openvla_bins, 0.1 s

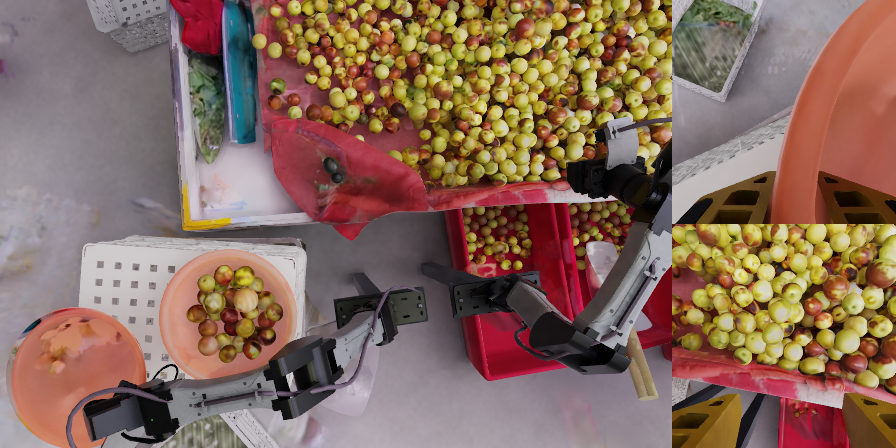R 468 -115 954, -15 -44 88, 97 -23 4, 50. L -404 371 1025, -47 39 79, -85 -44 -29, 16. Camera 1312, 2 -1 -100

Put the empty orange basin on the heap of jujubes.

128 128 128 128 128 128 136 128 128 128 128 127 128 0
